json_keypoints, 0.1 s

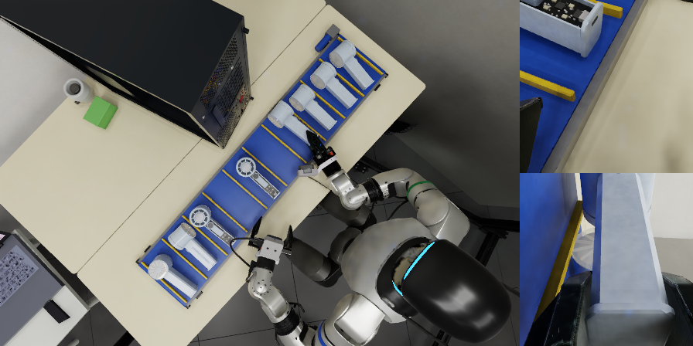R 333 -129 69, 97 -23 -9, 9 0 100, 29. L 227 123 68, 39 -78 -49, -90 -44 -1, 82. Camera 329 79 867, 4 -4 -100, -73 -69 0
{"right": {"points": [217.2, -101.0, 80.2, 331.0, -129.2, 44.8, 335.6, -129.2, 93.8]}, "left": {"points": [179.7, 216.6, 126.7, 181.2, 100.5, 67.5, 272.3, 145.6, 68.7]}}

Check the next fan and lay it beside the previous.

{"right": {"points": [213.4, -96.7, 80.4, 328.7, -121.9, 52.6, 331.8, -121.7, 88.0]}, "left": {"points": [179.8, 216.6, 126.8, 181.3, 100.6, 67.5, 272.5, 145.7, 68.8]}}
